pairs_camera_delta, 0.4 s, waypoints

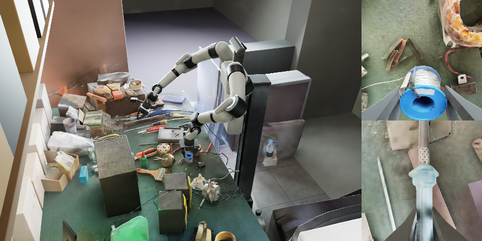R -283 -20 2143, -55 77 32, -1 -38 92, 16. L 45 197 1801, -1 82 57, 99 -7 11, 48. Camera 1244, 0 -83 -56

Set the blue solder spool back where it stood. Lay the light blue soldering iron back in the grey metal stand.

R: position x=-1 y=+1 z=-3 rotation rx=-0.7 ry=-0.3 rz=+0.6 grip=-16 | L: position x=+2 y=+8 z=+0 rotation rx=-0.4 ry=-0.4 rz=-0.3 grip=-43
